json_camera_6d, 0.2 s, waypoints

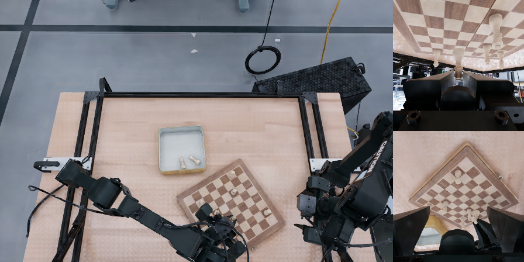R 307 238 841, -36 28 89, -22 90 -37, 79. L 116 289 918, 63 -25 74, -65 -69 32, 13. Camera 1069, 0 -39 -92
{"right": {"position": [0.307, 0.238, 0.841], "rotation": [0.904, 0.336, 0.265, -0.224, 0.900, -0.374], "gripper": 0.079}, "left": {"position": [0.116, 0.289, 0.918], "rotation": [-0.427, 0.681, 0.595, -0.650, -0.688, 0.322], "gripper": 0.013}}

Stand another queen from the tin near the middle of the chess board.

{"right": {"position": [0.307, 0.238, 0.841], "rotation": [0.904, 0.336, 0.265, -0.225, 0.899, -0.375], "gripper": 0.079}, "left": {"position": [0.122, 0.302, 0.931], "rotation": [-0.365, 0.631, 0.685, -0.636, -0.706, 0.312], "gripper": 0.000}}
